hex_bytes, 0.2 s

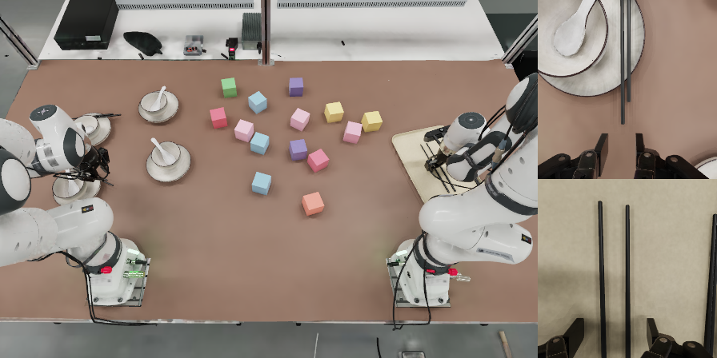R 701 1101 613, 21 98 6, 94 -22 25, 66. L -609 1008 530, -1 100 -2, 40 2 92, 29. Camera 1119, 0 89 45, 100 0 0

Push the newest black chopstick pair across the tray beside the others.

7FA87F81B8008008003B2800800800800800800A7F
